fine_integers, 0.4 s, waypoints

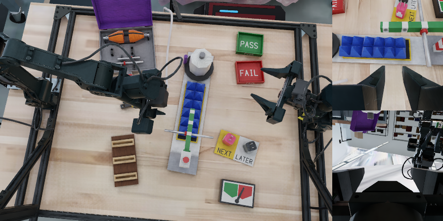R 56 -224 193, 32 95 3, -94 32 -8, 80. L -32 53 145, -4 -62 -79, -100 7 0, 22. Camera -258 27 964, 26 2 -97, 8 -100 0
5574,-22433,19340,-9876,12722,9172,7980,-3200,5309,14547,17656,-18922,6088,2204

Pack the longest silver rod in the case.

5551,-22426,19323,-9885,12723,9183,7980,-9425,3776,15912,17257,-18977,6062,2230
